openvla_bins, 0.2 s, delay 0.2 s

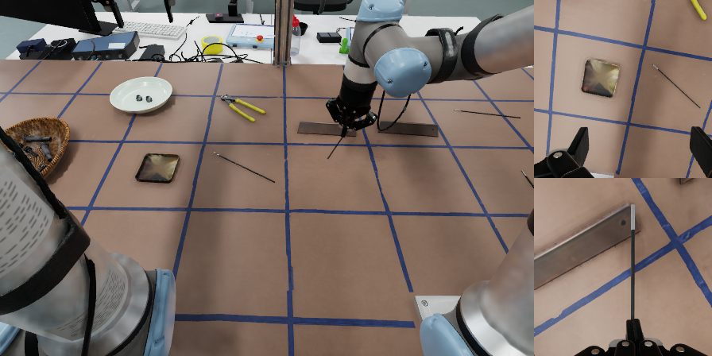R 207 -122 775, 1 57 82, 84 44 -32, 2. L -225 -289 548, 3 66 75, 99 -15 9, 88. Camera 591, 1 -65 -76

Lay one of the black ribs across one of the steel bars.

121 127 133 129 116 111 0 128 128 128 128 128 128 255
